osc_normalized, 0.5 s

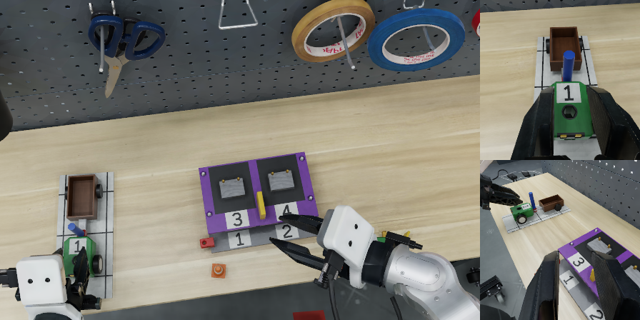R 243 -10 149, 46 83 -32, 87 -49 -4, 25. L 258 272 64, 86 -3 -51, -3 -100 0, 26. Camera 107 55 787, 35 -3 -94, -10 -100 0

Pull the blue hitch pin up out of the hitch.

[0.000, 0.000, 0.000, 0.000, 0.000, 0.000, 0.38, 0.121, -0.008, -0.061, 0.000, 0.000, 0.000, 0.37]
